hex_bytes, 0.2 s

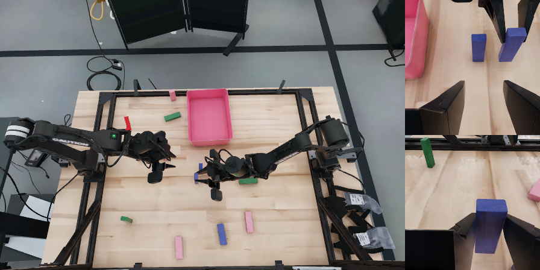R -26 948 265, -90 43 -1, -1 -1 100, 23. L -120 904 312, 70 72 0, -1 0 -100, 33. Camera 1036, -1 91 42, 100 1 0

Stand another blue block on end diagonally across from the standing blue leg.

7E080B8328077FC7FCD8780080080080080080098B
